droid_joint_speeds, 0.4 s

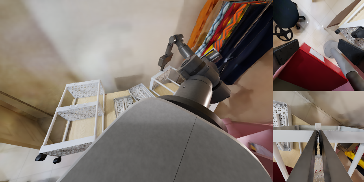R joints 118 -14 -91 -63 65 103 -18, 310 -874 224, 8 -3 -100, -17 -99 1, 3. L joints -126 -85 108 -112 -23 140 -31, 489 419 279, 5 -1 -100, 1 -100 1, 94. Torso joints 400. Base. Head -53 52. Camera 36 -49 843, 39 -51 -77, -80 -60 0

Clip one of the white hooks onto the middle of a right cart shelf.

[-0.14, 0.04, 0.05, -0.05, 0.08, -0.05, 0.04, 1.00, 0.00, 0.00, 0.00, 0.00, 0.00, 0.00, 0.00, 0.00, 0.000, 0.000, 0.000, 0.000, 0.00, 0.00]
